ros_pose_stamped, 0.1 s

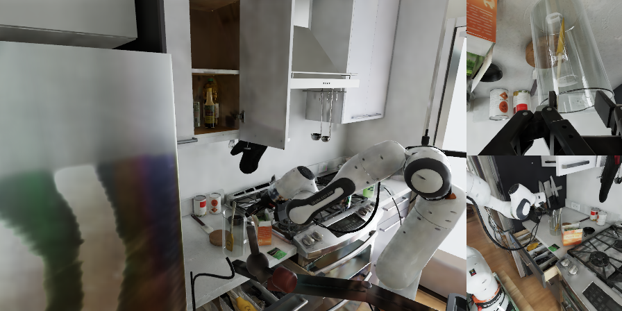R 564 111 225, 70 8 -71, -1 99 10, 46. Camera -157 953 782, 68 -69 -25, -71 -70 0
pose: {position: {x: 0.5640, y: 0.1112, z: 0.2246}, orientation: {x: 0.016, y: 0.924, z: 0.050, w: 0.379}}
gripper: {position: 0.0460}

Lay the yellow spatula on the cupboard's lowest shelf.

pose: {position: {x: 0.6226, y: 0.0946, z: 0.2378}, orientation: {x: 0.019, y: 0.875, z: 0.082, w: 0.476}}
gripper: {position: 0.0456}
